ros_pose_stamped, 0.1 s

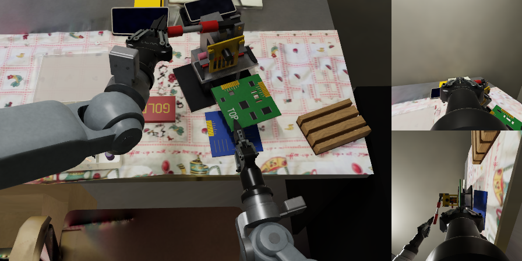R 549 -113 81, 99 13 0, 0 1 -100, 4. L 705 38 274, 94 -30 -17, -30 -95 1, 4. Camera 111 13 876, 47 -3 -88, -7 -100 0
right_pose: {position: {x: 0.5487, y: -0.1126, z: 0.0815}, orientation: {x: -0.531, y: 0.468, z: -0.464, w: 0.533}}
right_gripper: {position: 0.0040}
left_pose: {position: {x: 0.7053, y: 0.0378, z: 0.2739}, orientation: {x: 0.758, y: -0.114, z: 0.635, w: 0.101}}
left_gripper: {position: 0.0035}

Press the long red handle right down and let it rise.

right_pose: {position: {x: 0.5566, y: -0.1125, z: 0.0827}, orientation: {x: -0.529, y: 0.469, z: -0.465, w: 0.533}}
right_gripper: {position: 0.0000}
left_pose: {position: {x: 0.7053, y: 0.0375, z: 0.2740}, orientation: {x: 0.757, y: -0.115, z: 0.635, w: 0.101}}
left_gripper: {position: 0.0030}
